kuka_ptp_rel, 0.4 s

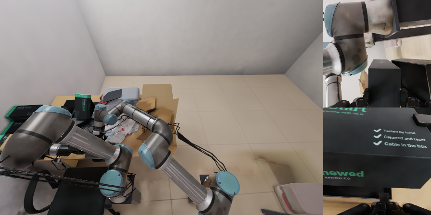R joints 143 -23 32 -86 -56 43, 279 524 51, -55 19 -81, -3 97 25, 0. L joints -8 -123 -101 -126 81 98, 208 545 120, 2 -99 -16, 16 16 -97, 49. Camera -120 53 987, 64 -1 -77, -1 -100 1

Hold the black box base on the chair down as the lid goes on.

R: GRIP(0.1)
L: PTP_REL {A1 0.35, A2 0.29, A3 -2.11, A4 2.11, A5 -0.06, A6 -0.47}
L: GRIP(9.0)
